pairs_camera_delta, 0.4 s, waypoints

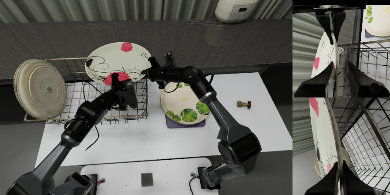R -9 -108 665, -75 -15 64, 34 74 57, 3. L -70 -54 631, 43 -48 76, 15 87 47, 23. Camera 865, 0 -47 -88

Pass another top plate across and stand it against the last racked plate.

R: position x=+0 y=+1 z=+1 rotation rx=-0.1 ry=+0.0 rz=+0.0 grip=-2 | L: position x=+0 y=-7 z=-9 rotation rx=+1.6 ry=+0.4 rz=-0.2 grip=-11
